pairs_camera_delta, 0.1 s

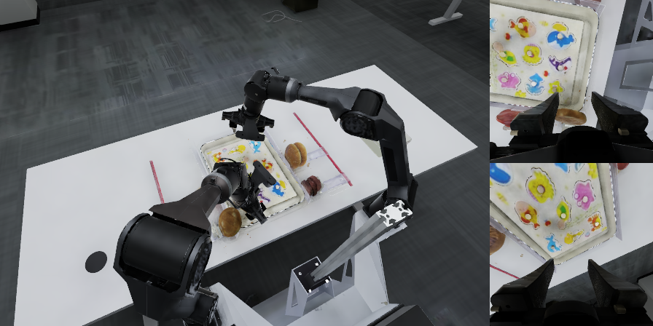R 0 -109 823, -14 33 93, -98 -14 -10, 59. L 18 124 718, 21 45 87, 56 67 -48, 59. Camera 748, 0 -57 -82

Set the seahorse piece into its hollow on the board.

R: position x=+2 y=+3 z=+2 rotation rx=-0.1 ry=+0.2 rz=+0.0 grip=+1 | L: position x=-1 y=-1 z=-5 rotation rx=+0.3 ry=-0.1 rz=+0.3 grip=+1
